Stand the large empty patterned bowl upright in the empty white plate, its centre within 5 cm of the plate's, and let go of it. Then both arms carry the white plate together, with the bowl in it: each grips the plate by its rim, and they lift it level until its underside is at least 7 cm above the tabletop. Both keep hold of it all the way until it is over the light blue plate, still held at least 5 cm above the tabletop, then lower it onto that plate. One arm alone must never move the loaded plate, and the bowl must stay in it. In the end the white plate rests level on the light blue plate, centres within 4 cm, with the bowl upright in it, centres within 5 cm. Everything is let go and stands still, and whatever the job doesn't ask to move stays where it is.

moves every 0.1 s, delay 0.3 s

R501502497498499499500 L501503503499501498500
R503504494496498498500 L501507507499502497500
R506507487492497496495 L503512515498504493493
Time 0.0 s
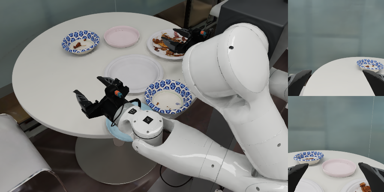C547 R523652485423497563563501577072e625639384 L455640393427502569569497573072e572633308

R508510482489496495495 L504520521496506490493
R510511478487494494492 L505521525495507489490
R510512477486494493494 L505523527495507488494
R508506486492496496500 L503513518497504492500
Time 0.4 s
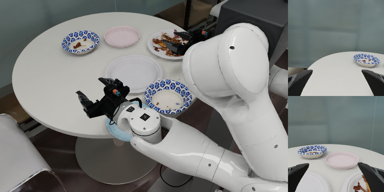C547 R524655482421506561561505579070e628637383 L456645397431510571571493570068e570635309

R507506485492496496495 L503514518497505492493
R510512480487495494495 L505521523496506489493
R507506485491496496500 L503514518497505493500
R507507486492496496495 L503514518497505492494
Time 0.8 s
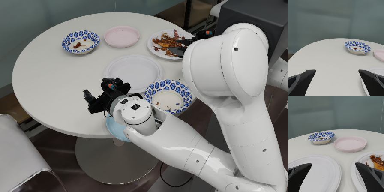C547 R528660474418522552556514582062e633632380 L457653406439525576575486565059e563639310

R509511480488495494495 L505521523495506488494
R508507486492496495500 L503514518497504493500
R507506486492496496494 L503514518498505493493
R509512480487495494495 L505522523495506488493
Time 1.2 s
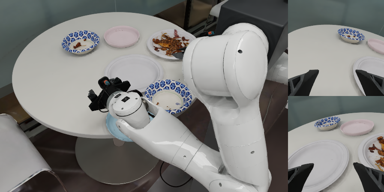C547 R531665466417536542552524582056e637628379 L459661414450538578577478560050e556643313

R507507486491496496500 L502514518497504492500
R507506486492496496494 L502513518497505493494
R510511480488495494494 L505522522495506489494
R507507486492496496500 L503514518497505492500
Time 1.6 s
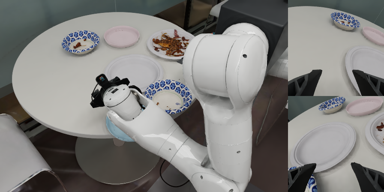C547 R534669459418548530549533581050e640626379 L461669422461548579578471556043e547647319

R506507487492496496495 L503512515498504493494e480502508
R508509483489496495495 L503515515497504493495
R507507487491496496500 L502514514497504494500
R505505489493497497495 L502509510498503495500
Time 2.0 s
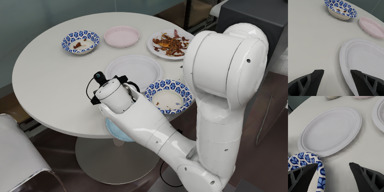C547 R537672453420557518546541579044e642625381 L462675429473555579577463552036e539649325

R504505491494497497500 L501505506499501497500
R503504492495498498500e509499511 L501503504499501498500
R503504494497498498500e510498511 L501503503e490498495
R504506493497498497500 L500502503e489498494
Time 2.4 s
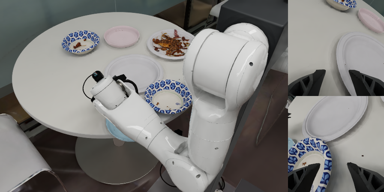C547 R540676447423564506545548575038e644626383 L463680433481560578577459550032e533649328

R503504495497499499500 L500503501
R502503496497499499500 L501501502
R503504495497498498500
R502503496497499499500e509498512 Le492498494
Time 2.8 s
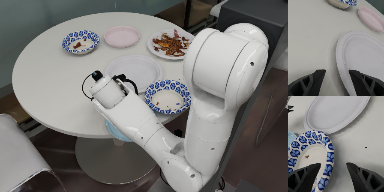C547 R541677444425566500545551574037e646625386 L463681435483561578576458549032e530649327

R501501498e508497510 Le492498494
R502502499
hold
hold
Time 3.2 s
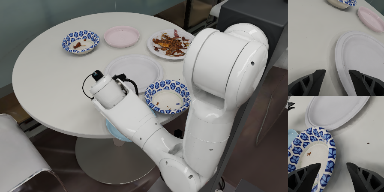C547 R542678443425567497544553572037e648625389 L463681435483560578576458549032e529649326

hold
hold
hold
hold
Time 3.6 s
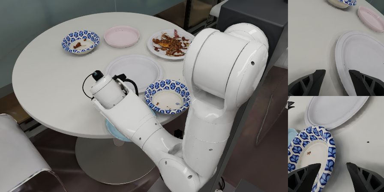C547 R542678442426567496544553572037e648625389 L463681435483561578576458549032e529649326

hold
R497502499
R494503499
R488506498
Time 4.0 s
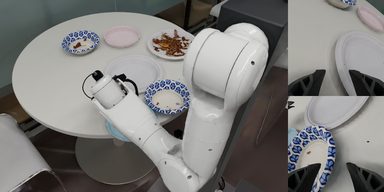C547 R542678442426567496544553572037e648625390 L463681435483561578576458549032e528649325

R484508498e497509511
R483510497e498510514
R484511497
R486510498
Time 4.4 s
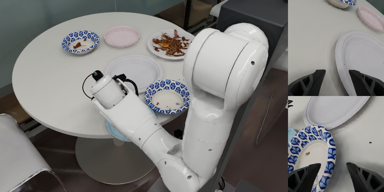C547 R539680442426567497545553572037e647627390 L463681435483561578576458549032e528649325

R487508500
R491506500e500505512
R494504500e504502513
R497502499500499500464
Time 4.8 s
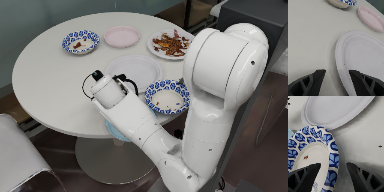C547 R534685441426567496545553572037e645631394 L463681435483561578576458549032e528649325

R497500499500499500464
R499499500500500500479
R499499500500500500488
R499499500500500500488
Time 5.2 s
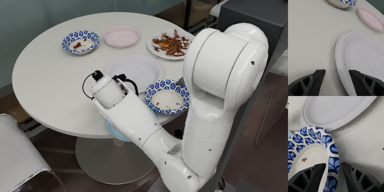C547 R532686441426567496544553572018e646632398 L463681435483561578576458549032e528649325

R499499500500500500488
R498494501
R496488502
R493477504
R491469506e497506508
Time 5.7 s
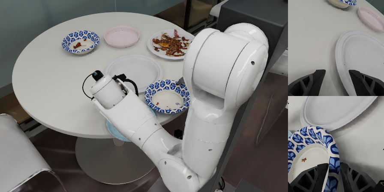C547 R532686441426567496545553572014e645632398 L463681435483561578576458549032e528649325

R491472506e500504513
R494481505
R497491502
R499496502
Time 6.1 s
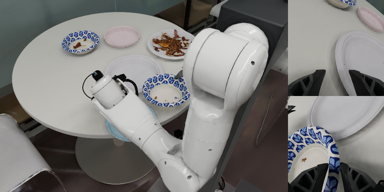C547 R529677442426567496545554571014e644634399 L463681435483561578576458549032e528649325

hold
hold
hold
hold
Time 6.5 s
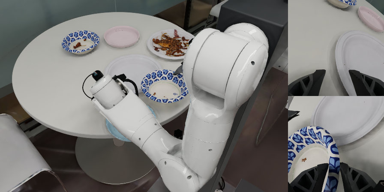C547 R528674443426567496545553572014e643635401 L463681435483561578576458549032e528649325

R495498505501502500490
R491498511501504500490
R484497519500508501490e485513510
R480499526499511500490
R482499522500508500490
R481499522500508501490e478514508
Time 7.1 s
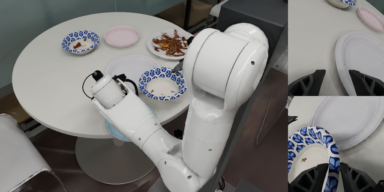C547 R526673447426567500548552570014e640637402 L463681435483561578576458549032e528649325

R480501526499511500490e475514509
R477501529500512500490
R485500516500507501490
R486504515500506501490
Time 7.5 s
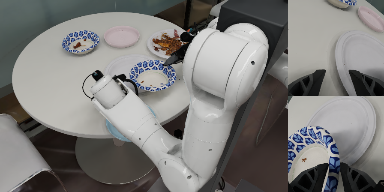C547 R519673457427568511558552563014e631643404 L463681435483561578576458549032e528649325

R483509524500509500490e485508519
R481508524499509500490e487507524
R483514521500506499490
R483519520500505500490
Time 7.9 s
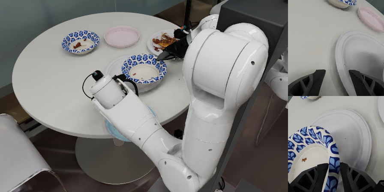C547 R512674466429567521565553555014e622647406 L463681435483561578576458549032e528649325

R488521514e497501520
R493519508e504499520
R497513503
R499508500
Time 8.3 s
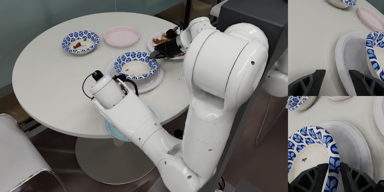C547 R505680475431567527570553548014e617650414 L463681435483561578576458549032e528649325

R499504500500499500514
R500503500500500500512
R500501500500500500509
hold
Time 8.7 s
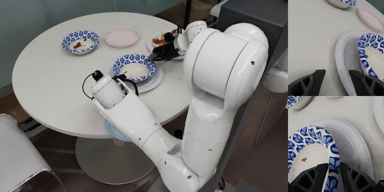C547 R504684477431567527570553548015e618650418 L463681435483561578576458549032e528649325

hold
hold
R504497498
R508493496
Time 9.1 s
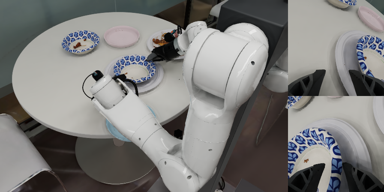C547 R504684477431567527570553548024e618649419 L463681435483561578576458549032e528649325

R515484499e516495503
R521478501e521493506
R518481504501500500506
R512486504501500500506
R507493503
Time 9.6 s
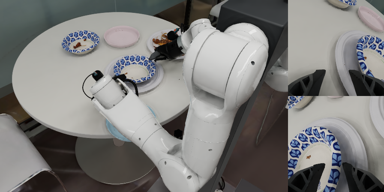C547 R508680475431567526570553548024e621648419 L463681435483561578576458549032e528649325

R503497502e505498506
Re504498506
hold
hold
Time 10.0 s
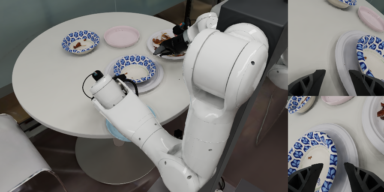C547 R512675477431567527570553548030e625647419 L463681435483561578576458549032e528649325

hold
R504502499501501498500 L500503504
R509504499502501497500 L500506508
R513509499503502495500 L501510515
R517514500504502493500e514493504 L501513520e489500510
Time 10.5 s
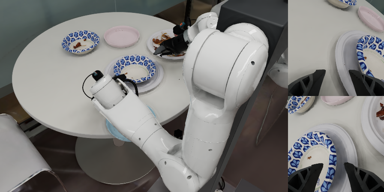C547 R513676477431567527570552548030e627646421 L463681435483561578576458549032e528649326

R509519502503501495500e510495509 L500515522e486499511
R501522505502501496500 L499516520
R498515503 L500510512
R494511504 L500507509
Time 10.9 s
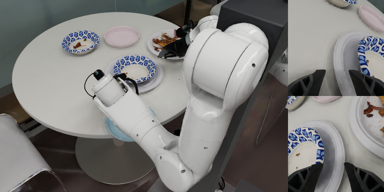C547 R518680477437571532575545549030e630645421 L463685442483560578576458549032e526649329

R491512506 L499506509
R491512505 L500506510e490498504
R494507503 L500504506e490498501
R495506503 L499504503
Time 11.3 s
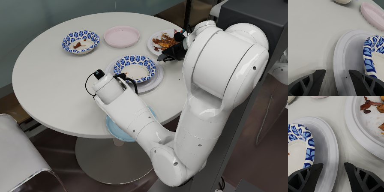C547 R516686479439572534577542549030e629645423 L462690446483561578576458549032e523649332

R495506503 L500502503
R495506503 L500501503
R495506502 L501501503
R496505502 L501501503
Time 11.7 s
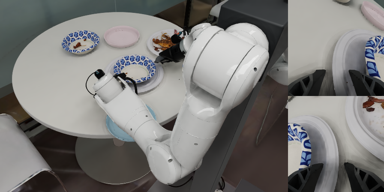C547 R514689480439572534577542549030e626646424 L462691449483561578576458549032e520648333

R496504502 L501501502e493498498
R495504503 Le492498497
R497503501500500500471 L500501499499501500468
R499502500500500500471 L500500500500501499468
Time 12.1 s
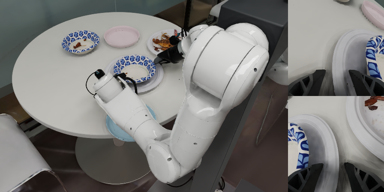C547 R512691481439572534577542549030e625647425 L462692450483560578576458549032e520648333

R501502501500500500484 L498501499499500500481
R501502501500500500485 L499501499500500500481
R501502501500500499485 L499501499500500500481
R502502501
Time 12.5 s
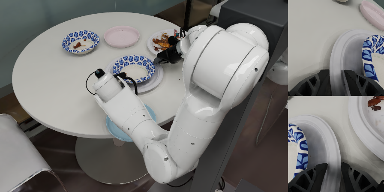C547 R511691481439572533576543549017e624647426 L462692450484560578576457548019e518648333

R502502501
R502502501
R501502501
R501502501
R501502501
R501501500
R501501500
R501501501
R501501500
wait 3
R500497500 L501496500
R499493499 L501492501
R498482499 L501482501
R496472500501500502490 L501473503
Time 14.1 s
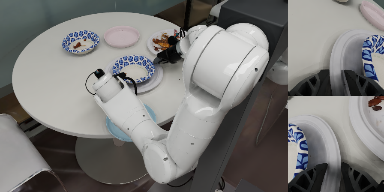C547 R511691481439572533576542549017e624647426 L462692450484560578576457548019e518648332

R495462501502500503490 L500462504503499501490
R496458500502500503490 L500458503503499501490e495498497
R495459496502499503490 L500460497503499501490e495498491
R494464491501498503490 L501464491502499502490
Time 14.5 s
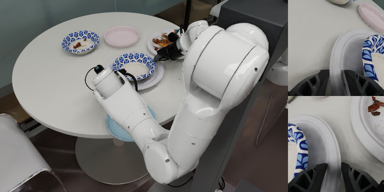C547 R511686481440573533577541549017e622648425 L463686449484562577576458549019e518648332

R494473483501496503490e505497509 L503474480502497501490
R493480478501495503490e511495512 L504481472503495501490
R495488482501495502490 L504490479502496501490e503495472
R494492481501495502490 L504494478501496500490e499492468
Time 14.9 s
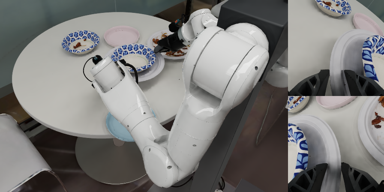C547 R511673478439572533576541551017e621648424 L463673446482561577575458551019e518647329

R494495475500494502490 L505496470501496501490
R493496471500494502490e509496505 L505497466501495501490
R493495471500494502490e509495508 L505497466501494500490
R493495471500493502490 L506497466501494500490e513484462
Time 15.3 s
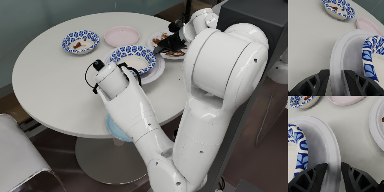C547 R510670471436571530572541556017e624647427 L464670435476560577572458555019e522645318

R493495470500493502490 L506497465502494500490e511480460
R493496470500493502490 L506497465501495501490
R492496470500493502490 L506497465501494501490
R492495470500493502490 L505497466501494500490
